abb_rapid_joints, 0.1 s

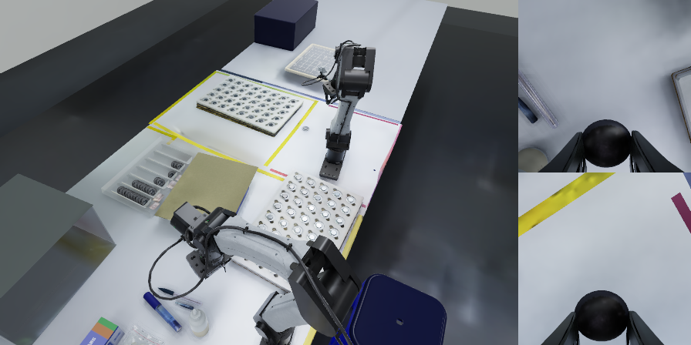R joints -77 76 53 -56 -9 -38, 79 -577 107, 19 -16 -97, -63 -77 1, 31. L joints -16 66 47 -57 3 12, 212 264 108, 21 -12 -97, -48 -88 0, 31. Camera -51 599 888, 24 -64 -73, -93 -35 0
T_ROB_R: MoveAbsJ [-77.5,75.8,53.4,-56.1,-8.8,-37.6], vmax, fine, tool0;
T_ROB_R: g_MoveTo 30.6;
T_ROB_L: MoveAbsJ [-16.1,66.4,46.8,-56.5,3.4,12.4], vmax, fine, tool0;
T_ROB_L: g_MoveTo 30.7;

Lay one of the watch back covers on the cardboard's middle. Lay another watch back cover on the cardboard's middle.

T_ROB_R: g_MoveTo 25.2;
T_ROB_L: MoveAbsJ [-22.6,73.6,56.9,-57.6,1.9,6.1], vmax, fine, tool0;
T_ROB_L: g_MoveTo 24.9;
